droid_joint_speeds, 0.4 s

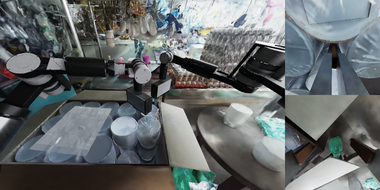R joints 12 97 2 -40 97 99 4, 646 -118 40, 0 0 -100, 69 -72 0, 73. L joints -30 104 12 -70 -123 84 -32, 518 17 40, 0 0 -100, -73 -69 0, 0. Torso joints 372. Base. Camera 128 -2 450, 83 0 -55, 0 -100 0

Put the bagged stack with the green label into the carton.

[-0.02, 0.00, -0.01, -0.02, -0.01, -0.02, 0.01, 0.01, 0.04, 0.00, -0.02, -0.02, 0.06, 0.00, -0.03, 1.00, 0.000, 0.000, 0.000, 0.000]
